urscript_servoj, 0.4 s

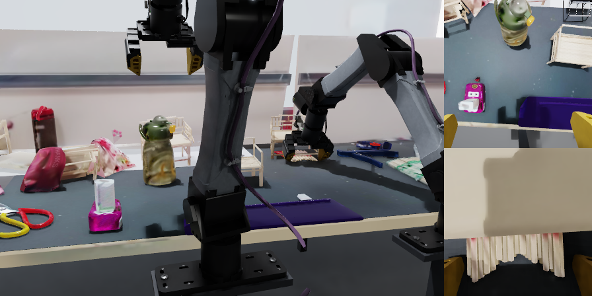R joints 5 131 97 -29 7 13, 538 -200 13, 46 -8 -89, -16 -99 0, 93. L joints 13 76 98 -83 6 10, 274 273 307, 49 0 -87, 1 -100 1, 93. Camera -497 368 339, 93 -26 -25, -27 -96 0
servoj([0.0904, 2.2905, 1.6997, -0.5110, 0.1202, 0.2233]) # right
rq_move(0) # right
servoj([0.2200, 1.3334, 1.7067, -1.4471, 0.1085, 0.1792]) # left
rq_move(0) # left

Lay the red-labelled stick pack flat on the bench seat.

servoj([0.0902, 2.2952, 1.7082, -0.5146, 0.1202, 0.2232]) # right
